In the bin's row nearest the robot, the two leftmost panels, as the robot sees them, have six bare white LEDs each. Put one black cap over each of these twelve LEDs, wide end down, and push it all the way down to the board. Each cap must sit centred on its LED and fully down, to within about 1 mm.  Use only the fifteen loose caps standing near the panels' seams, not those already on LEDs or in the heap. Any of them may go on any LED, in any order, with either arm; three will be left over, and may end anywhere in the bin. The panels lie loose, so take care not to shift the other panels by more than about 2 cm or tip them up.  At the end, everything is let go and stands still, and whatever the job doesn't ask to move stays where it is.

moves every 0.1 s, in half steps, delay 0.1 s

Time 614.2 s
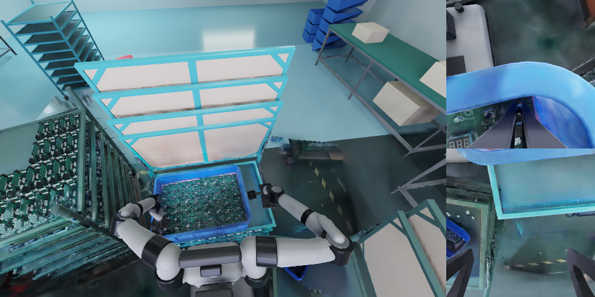C552 R555755352502600503493497600089e585663277 L399796314490586451401494511006e397685301

hold
hold
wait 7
L500504502
L498508504
L500506502
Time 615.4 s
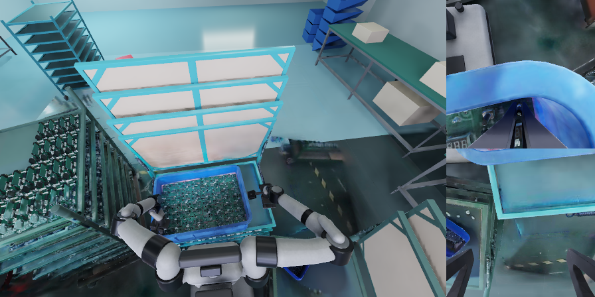C552 R555755352502600503493497600089e585663277 L399796314490586451401494510006e397685301

hold
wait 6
L498500496
L499500492
L499500494
L498498498
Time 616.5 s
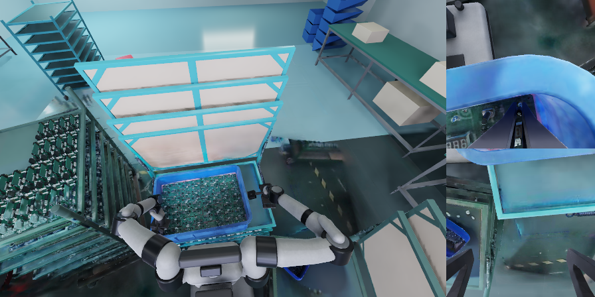C552 R555755352502600503493497600089e585663277 L399797315490587451401495510006e397686302

L496498498
L496498498
L496498498
L496498498
hold
hold
hold
hold
L500500504
L499500506
L501500506
L502500504
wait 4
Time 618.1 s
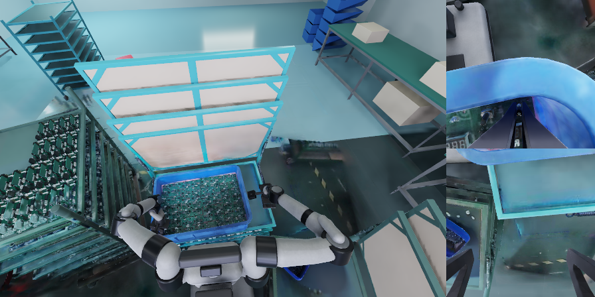C552 R555755352502600503493497600089e585663277 L399797315490587451401494510005e397686302

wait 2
L500502500
L500504500
L500506498
L500508498
L500508498
L500512500
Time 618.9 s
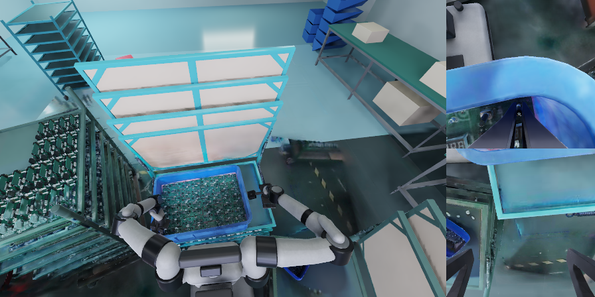C552 R555755352502600503493497600089e585663277 L399798314490586451401494510005e397686302

L498514498
L498518498
L500500500500500500500
L500500500
L498506506
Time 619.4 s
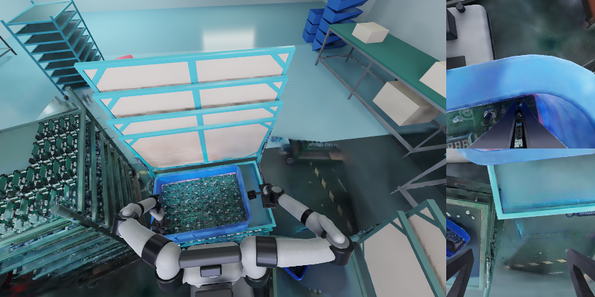C552 R555755352502600503493497600089e585663277 L399797314490586450401495510005e397687302

L500504500
L502504500
L502504500
L500498498
L500492496
L498492498
L498494502
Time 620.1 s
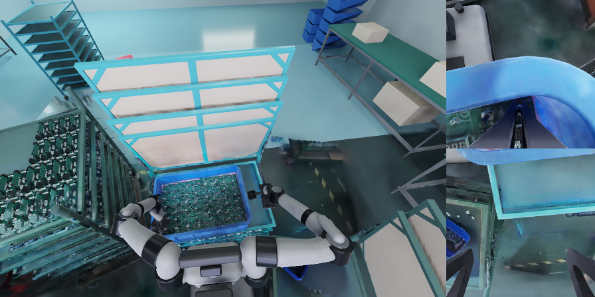C552 R555755352502600503493497600089e585663277 L399797314490586450401495511005e397687302

L498496502
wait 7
L502502502
L502504502
L502504502
L502504500
L502504500
L502504498
L502504498
hold
hold
hold
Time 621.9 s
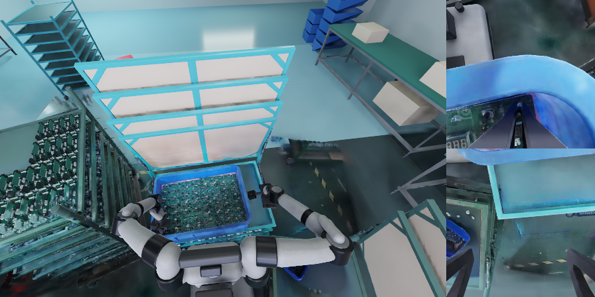C552 R555755352502600503493497600089e585663277 L399797315490586450401495511005e397686302

hold
hold
L498500500
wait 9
L500502500
L500504500
L498504500
L500506500
L498508500
L498512500
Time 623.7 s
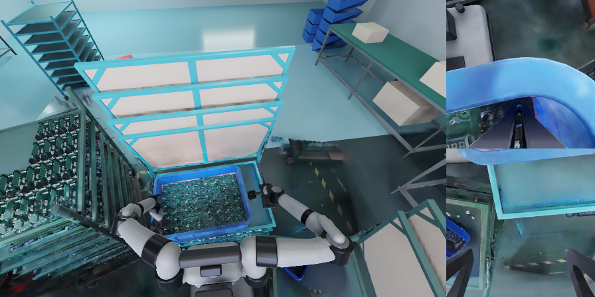C552 R555755352502600503493497600089e585663277 L399797314491586450401495510005e397687302

L498516500
L500500500
L500500500500500500500
hold
hold
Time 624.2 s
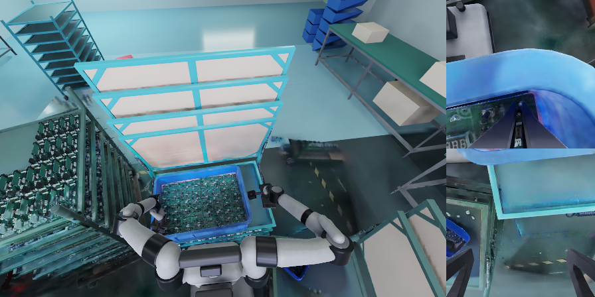C552 R555755352502600503493497600089e585663277 L399798315491586450401495510006e397687302

hold
L500492498
L500484496
L498486498
L498492500
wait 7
L500502500
L500504502
L500504502
L502504502
L502504500
hold
hold
hold
hold
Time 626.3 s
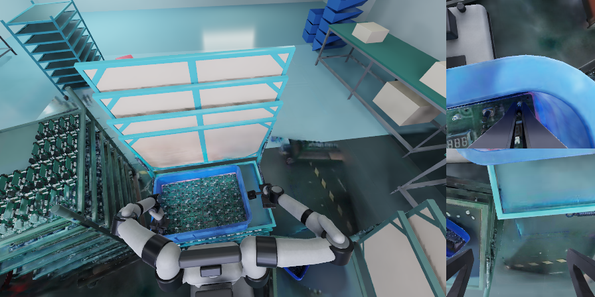C552 R555755352502600503493497600089e585663277 L399796315491586450401495510006e397686302

hold
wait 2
L498502502
L498502502
hold
hold
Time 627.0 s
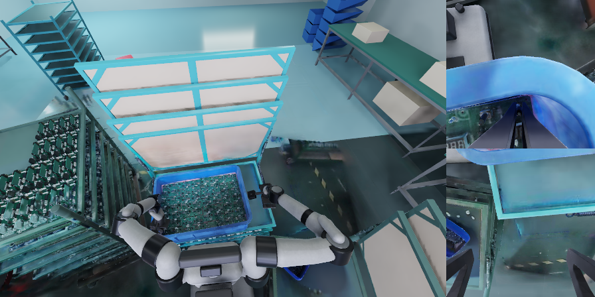C552 R555755352502600503493497600089e585663277 L398797314490586450401495510006e397687302

L500500500
hold
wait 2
L498496498
L497494494
L499494494
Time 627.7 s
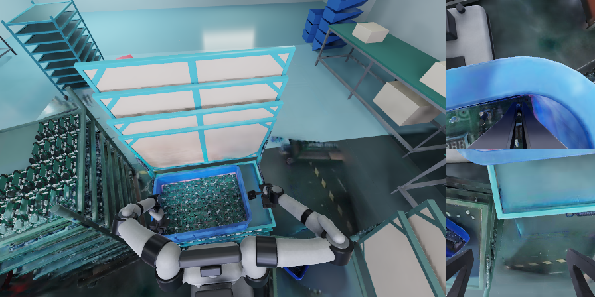C552 R555755352502600503493497600089e585663277 L398797314491586450401495510006e397687302

L498494498
L500496504
L500496504
L498496504
L498496504
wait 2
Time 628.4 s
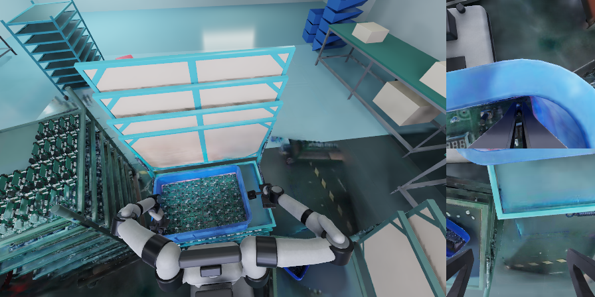C552 R555755352502600503493497600089e585663277 L398796314491586450401495510006e397686302

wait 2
L502504502
L504508504
L504506502
L504506500
L502504498
L502504498
L502504496
L502504498
hold
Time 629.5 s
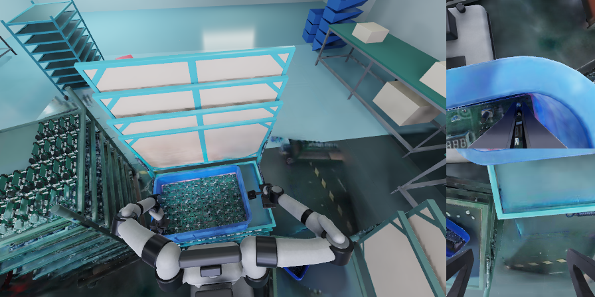C552 R555755352502600503493497600089e585663277 L399797315491586450401496510006e397686302

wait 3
L500502498
L500504500
L500506500
L500506500
L500510500
L500500500
hold
hold
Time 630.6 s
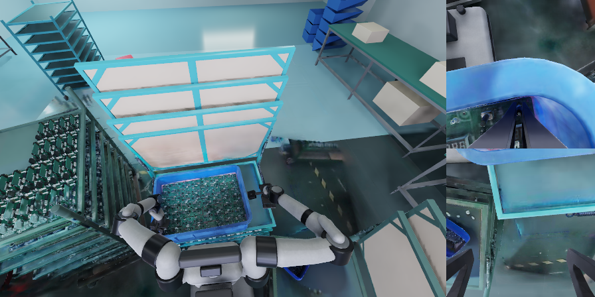C552 R555755352502600503493497600089e585663277 L399797314491586449401495510006e397687302

hold
L500496500
L498490498
L498492500
L498494502
L498496500
hold
L498498502
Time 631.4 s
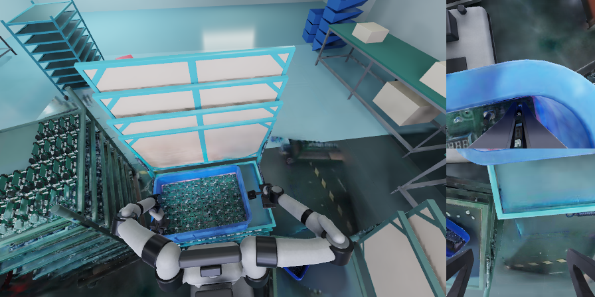C552 R555755352502600503493497600089e585663277 L399796314491586449401496510006e397686302

L498498502
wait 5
L500502502
L500506502
L502506502
L502504502
hold
hold
L502504498
L502504498
hold
hold
hold
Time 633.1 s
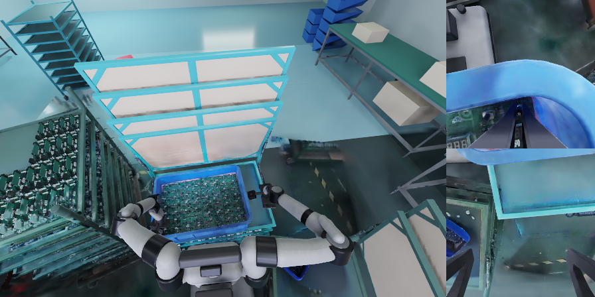C552 R555755352502600503493497600089e585663277 L399797314491586450401495510005e397686302

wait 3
L500502500
hold
L500504500
L500506500
L500508500
L500500500
hold
hold
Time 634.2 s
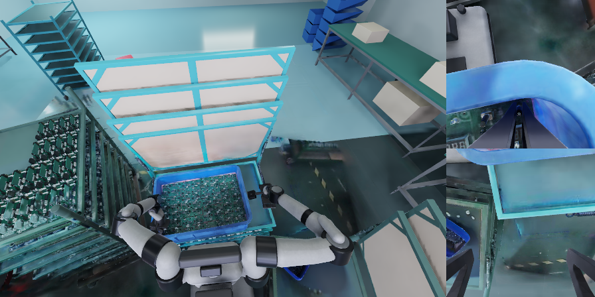C552 R555755352502600503493497600089e585663277 L399797314491586449401496510005e397686302

hold
L500494498
L500488496
L500488498
L496492500
L496496498
L496496498
L498496498
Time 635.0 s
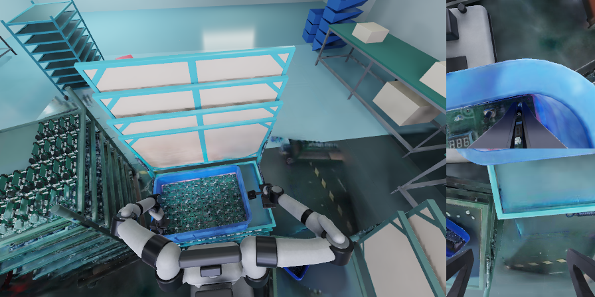C552 R555755352502600503493497600089e585663277 L399796314491586450401496510005e397686301

L498496498
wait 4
L502504502
L503506506
L503506506
L504506504
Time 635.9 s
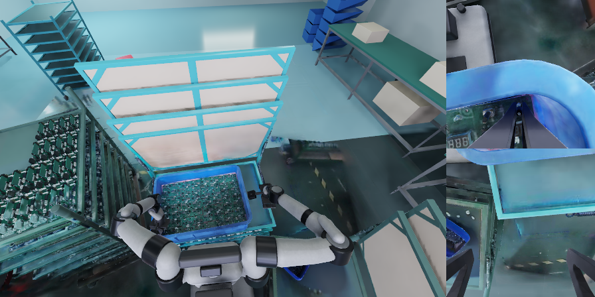C552 R555755352502600503493497600089e585663277 L399795314491586450401495510005e397685301

L502506500
L502504500
L502504500
L502504500
hold
hold
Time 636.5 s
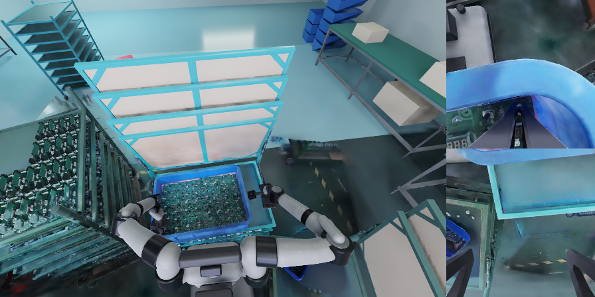C552 R555755352502600503493497600089e585663277 L399796314491586450401495510005e397686302

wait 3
L498500504
hold
hold
L502500496
L502500496
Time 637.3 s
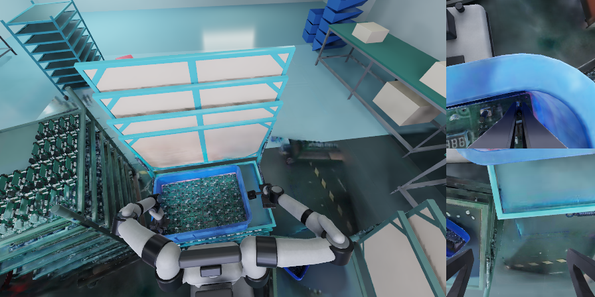C552 R555755352502600503493497600089e585663277 L398796315491586450401495510005e397686302

hold
hold
hold
hold
L500500496
L499500494
hold
hold
hold
hold
hold
hold
hold
hold
L500500504
L501498506
L502498504
hold
hold
hold
hold
hold
hold
hold
hold
hold
L498502500
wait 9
L500504500
L500504500
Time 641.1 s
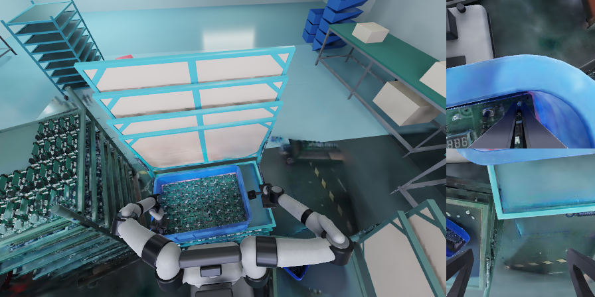C552 R555755352502600503493497600089e585663277 L399796315491586450401495510005e397686302

L500506498
L502506498
L502506498
L502508498
L502510498
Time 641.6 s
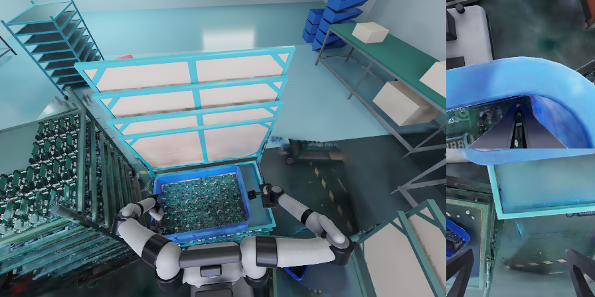C552 R555755352502600503493497600089e585663277 L398797314491586450401495510005e397687302

L500500500
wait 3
L500494498
L500486496
L500488498
L498492500
L498496498
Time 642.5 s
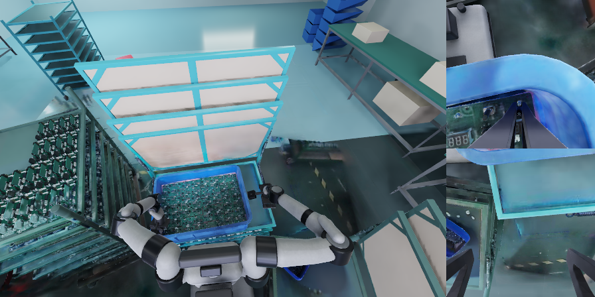C552 R555755352502600503493497600089e585663277 L399796315491586450401496510005e397686302

hold
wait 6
L500504500
L500508500
L500508500
L502506500
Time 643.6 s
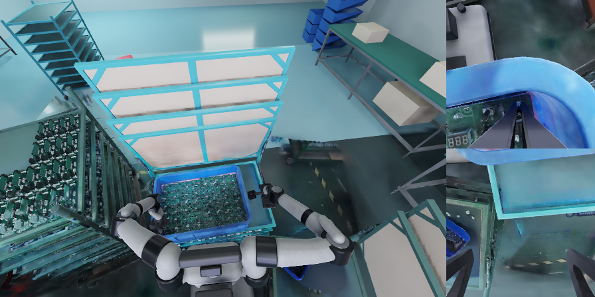C552 R555755352502600503493497600089e585663277 L399795315491586450401496510005e397685301

L500504500
L500504500
L502504500
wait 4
L500502504
L499502508
L500502504
hold
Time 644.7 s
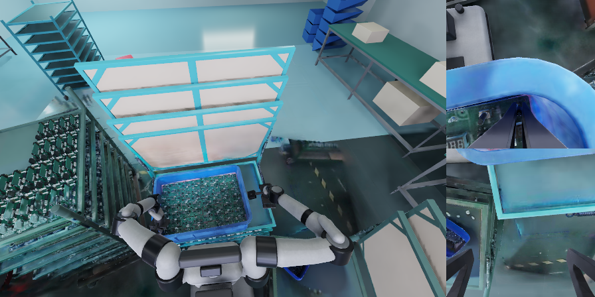C552 R555755352502600503493497600089e585663277 L398796314490586450401495510005e397686302

L504498500
L504498500
L504498500
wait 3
L498500496
L499500492
L499500494
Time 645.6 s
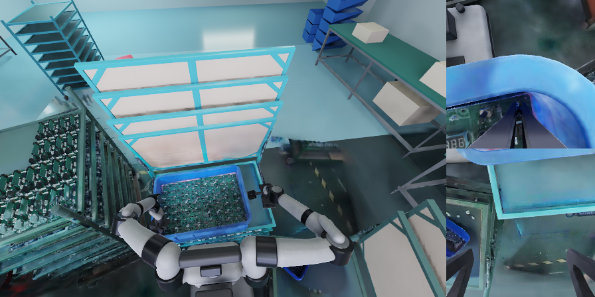C552 R555755352502600503493497600089e585663277 L398796315491586450401495510005e397686302

L498498496
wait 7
L500502500
L500504500
L498504500
L498506500
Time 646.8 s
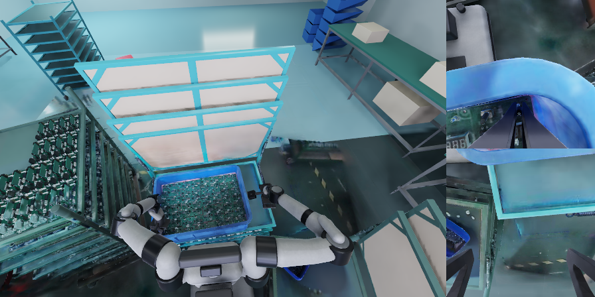C552 R555755352502600503493497600089e585663277 L398796314491586450401496510005e397686302

L498508498
L500510496
L500510496
L498512498
L498512496
L500500500
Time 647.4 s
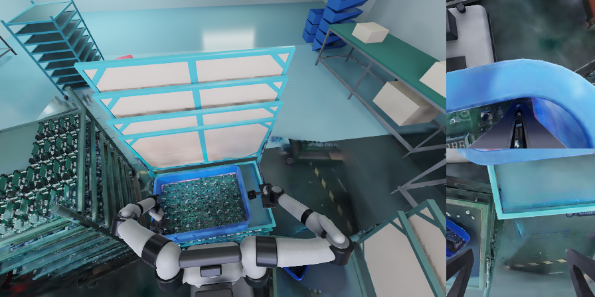C552 R555755352502600503493497600089e585663277 L399797314491586450401496510005e397686302

hold
hold
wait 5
L500494496
L499488494
L498490498
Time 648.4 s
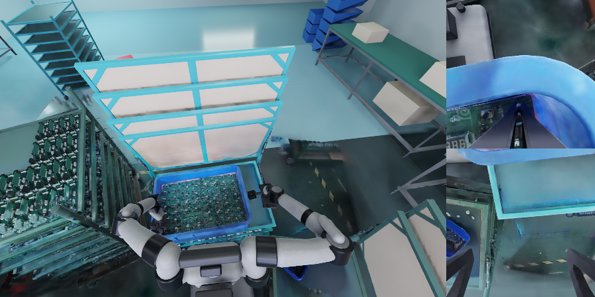C552 R555755352502600503493497600089e585663277 L399797315491586450401496510005e397686302

L496494498
L496496496
L496496496
L496496496
L498498498
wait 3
L502502500
L504506500
L504506498
L502504500
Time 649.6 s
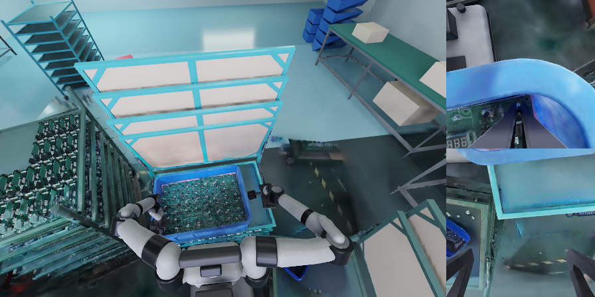C552 R555755352502600503493497600089e585663277 L399796314491586450401495510005e397686301

L502504500
L502504500
L504504500
L502504500
hold
L502504500
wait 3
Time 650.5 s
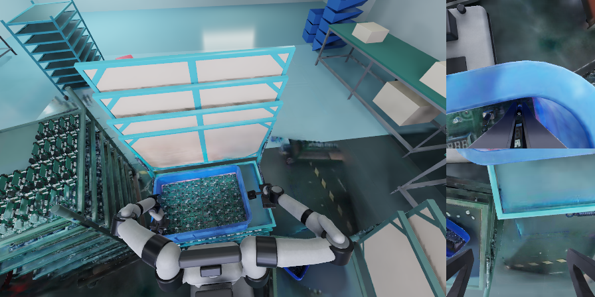C552 R555755352502600503493497600089e585663277 L399796314491586450401496510005e397686301

hold
L502500504
L501500506
L500500504
L500498500
hold
hold
hold
hold
hold
hold
L498500500
L496500500
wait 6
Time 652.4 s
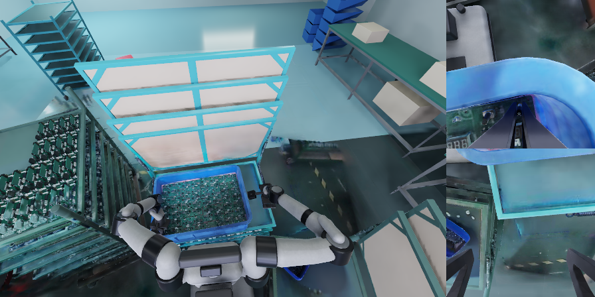C552 R555755352502600503493497600089e585663277 L399796314491586450401495510005e397686302

hold
hold
hold
L502500500
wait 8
L500502502
L502504500
L500506500
L502508500
L500508500
L502508502
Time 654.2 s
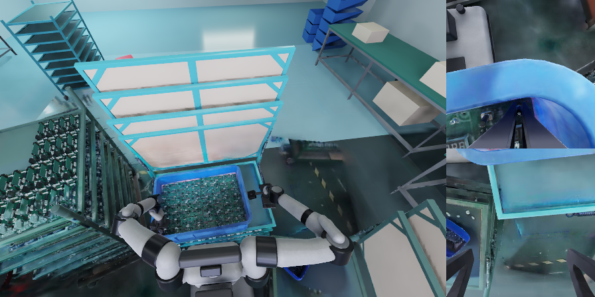C552 R555755352502600503493497600089e585663277 L399797314491586449401495510005e397687302

L502510500
L500512500
L500500500
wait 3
L500496500
L500488498500500500500
L498490502
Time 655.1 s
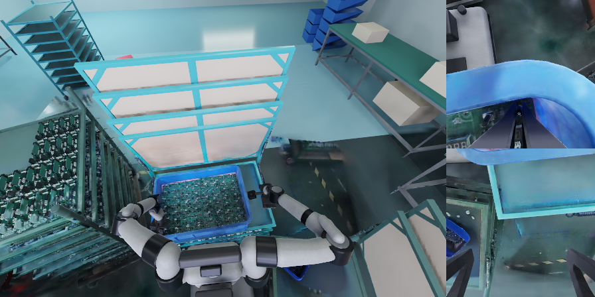C552 R555755352502600503493497600089e585663277 L399796314492586449401496510005e397687302

L496494502
hold
L496498498
L496498498
hold
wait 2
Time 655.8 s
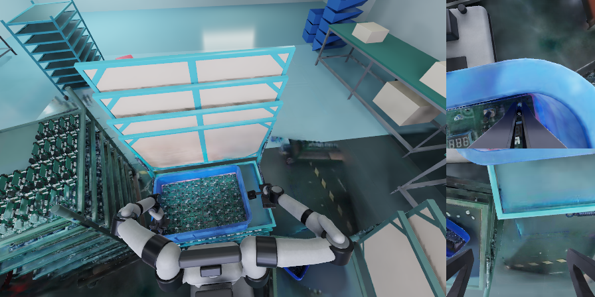C552 R555755352502600503493497600089e585663277 L399795314491586450401496510005e397686302

hold
L500502502500508502500
L502504504502516504500
L500506504504520504500
L502506504504522502500
L499504506504512502500
L503502506
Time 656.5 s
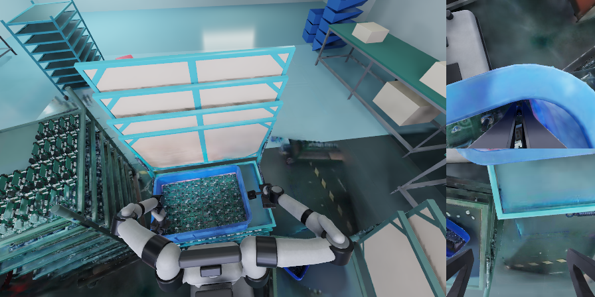C552 R555755352502600503493497600089e585663277 L398796314483586452403493522005e397685302

L503502508
L503502506
L503502506
L501502506
L502502504
hold
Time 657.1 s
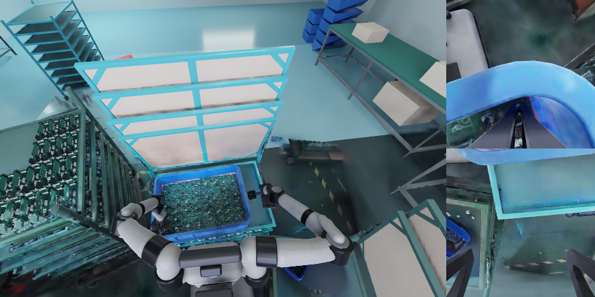C552 R555755352502600503493497600089e585663277 L398796314482586452403492523005e397685302

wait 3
L502504502
L504508504
L502506504
L500506498
L498504496
L498502496
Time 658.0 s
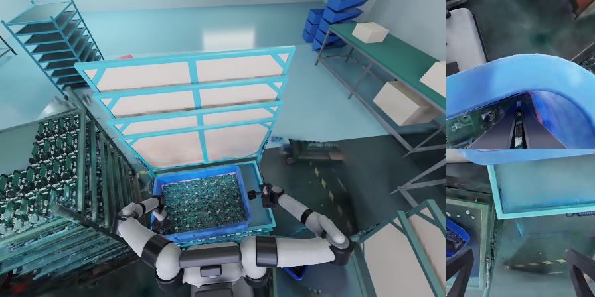C552 R555755352502600503493497600089e585663277 L399797315482586453403492523005e398686302

hold
hold
hold
hold
hold
hold
L498502496
L497502492
L499502494
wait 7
L502498502
L503498506
L503500506
hold
hold
hold
hold
hold
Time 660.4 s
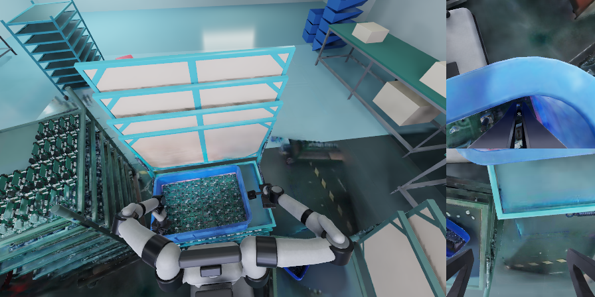C552 R555755352502600503493497600089e585663277 L398797314482586453403492523005e398686302

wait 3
L500502498
L498504498
L498506498
L498506500
L500506502
L500508500
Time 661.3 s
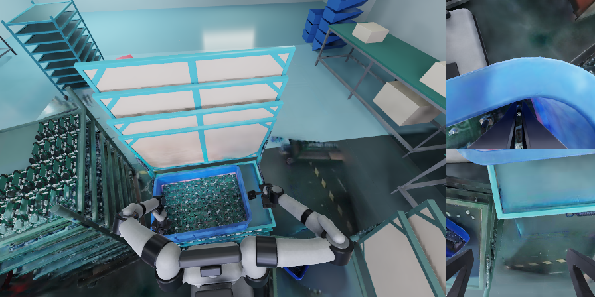C552 R555755352502600503493497600089e585663277 L399798314482586452403492523005e398687303

L498508500
L500506500
L500506500
L502506500
L502508500
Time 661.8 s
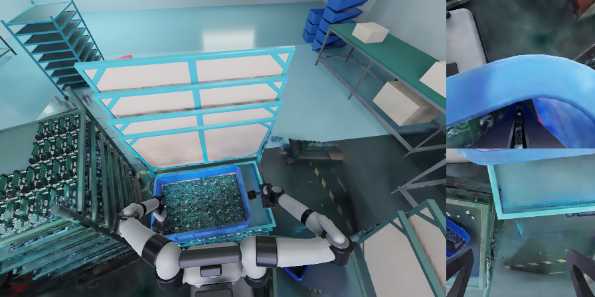C552 R555755352502600503493497600089e585663277 L399799314482586452403492523005e398687303

L502510498
L500512496
L500510496
L500508496
L502506498
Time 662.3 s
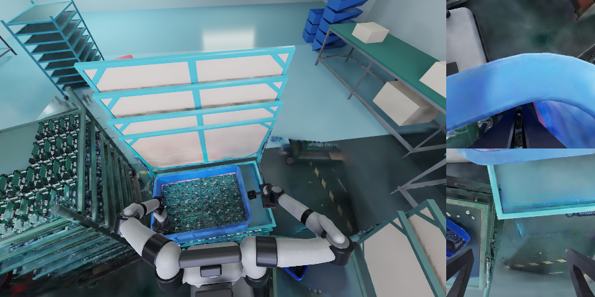C552 R555755352502600503493497600089e585663277 L399800314482586452403492523005e398688303

L502506498
L502506498
L500506500
L500506500
L502506500
L502506498
L502502498500502500514
L500496500500502500506
L500496502
L500498504
hold
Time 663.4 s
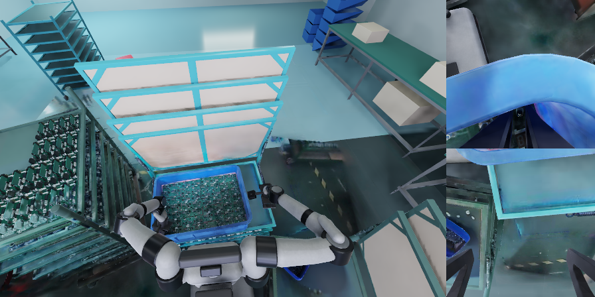C552 R555755352502600503493497600089e585663277 L399800314482586452403493523012e398688303

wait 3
L498490498
L497482494
L494484499501500506500
L492492501505498512500
L498496506507500513500
